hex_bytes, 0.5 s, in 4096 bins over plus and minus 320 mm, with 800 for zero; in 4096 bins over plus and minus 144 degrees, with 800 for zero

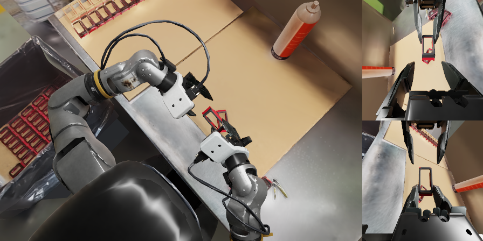R 93 586 146, -23 49 84, 69 -53 50, 27. L 48 571 194, 71 64 -28, -68 53 -51, 53. Camera 693, 0 96 26, 100 0 0

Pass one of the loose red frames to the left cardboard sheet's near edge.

800800800800800800D418338028588027FF801642
